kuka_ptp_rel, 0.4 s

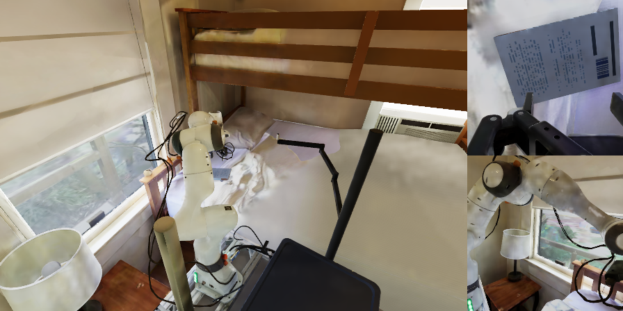R joints -39 30 -19 -92 10 121 19, 398 -560 466, 0 -1 -100, 98 20 -1, 82. Camera -412 395 1276, 49 -69 -53, -82 -58 0

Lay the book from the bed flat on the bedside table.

PTP_REL {A1 -0.18, A2 0.45, A3 0.04, A4 0.63, A5 0.15, A6 -0.28, A7 0.02}
GRIP(82.1)
